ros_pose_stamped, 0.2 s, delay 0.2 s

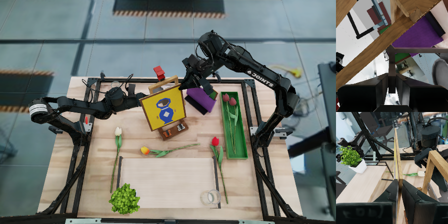R 106 -37 369, -47 80 -36, 87 36 -33, 4. L 159 79 200, 33 -94 -7, 43 22 -88, 10. Camera -311 7 1040, 42 1 -91, 1 -100 0
right_pose: {position: {x: 0.1058, y: -0.0375, z: 0.3694}, orientation: {x: -0.532, y: -0.631, z: -0.186, w: 0.533}}
right_gripper: {position: 0.0038}
left_pose: {position: {x: 0.1590, y: 0.0790, z: 0.1998}, orientation: {x: 0.057, y: 0.729, z: -0.623, w: 0.278}}
left_gripper: {position: 0.0100}

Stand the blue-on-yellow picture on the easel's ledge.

right_pose: {position: {x: 0.1698, y: -0.0503, z: 0.3580}, orientation: {x: -0.471, y: -0.671, z: -0.229, w: 0.525}}
right_gripper: {position: 0.0000}
left_pose: {position: {x: 0.1592, y: 0.0792, z: 0.1998}, orientation: {x: 0.056, y: 0.729, z: -0.623, w: 0.278}}
left_gripper: {position: 0.0000}
